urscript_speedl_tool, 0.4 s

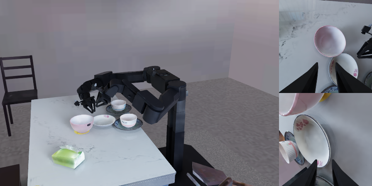R -326 772 1744, 46 79 -42, -59 62 52, 26. L -257 631 1536, -66 74 13, -11 -26 96, 33. Base. Camera 841, 0 34 94, 100 0 0

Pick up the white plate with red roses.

speedl(in_tool([-0.003, 0.016, 0.007, 0.00, -0.02, 0.00]), a=5) # right
rq_move(189) # right
speedl(in_tool([0.000, 0.000, 0.000, 0.00, 0.00, 0.00]), a=5) # left
rq_move(169) # left
set_base([0.000, 0.000, 0.000])
